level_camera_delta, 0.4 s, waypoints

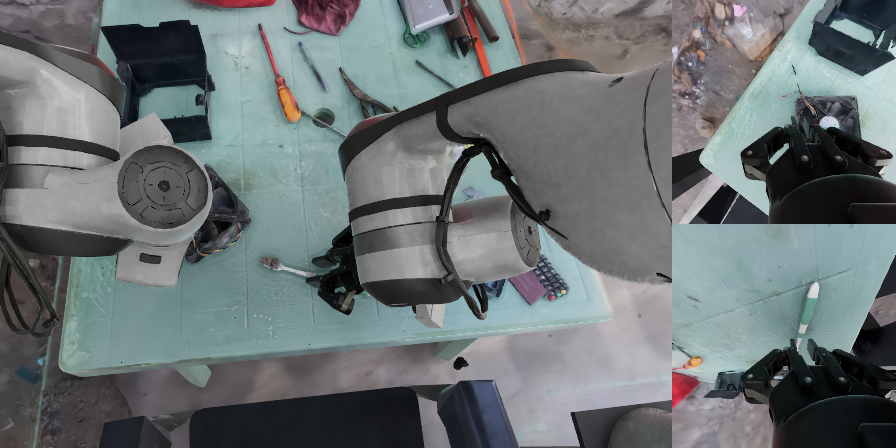R 16 675 236, -55 82 15, -25 1 -97, 28. L -222 647 301, -30 90 33, 78 3 63, 20. Camera 705, 5 90 42, 100 -6 0

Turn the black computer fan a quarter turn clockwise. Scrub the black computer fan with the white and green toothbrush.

R498515502499502500500 L502511501501498497501
